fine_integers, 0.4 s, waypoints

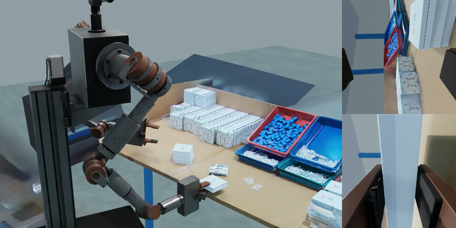R 413 -346 40, 96 29 0, 0 -1 -100, 23. L 368 102 116, 80 -59 -10, -8 6 -99, 72. Base. Camera -334 -1638 910, 39 86 -34, 91 -41 0
41281,-34563,4014,-13367,9873,-9975,2250,36787,10172,11643,-8850,17563,-15866,7181,0,0,0

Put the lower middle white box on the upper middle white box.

43800,-31275,9867,-13765,9487,-9315,0,36774,10176,11632,-8845,17566,-15865,7182,3,-3,-1
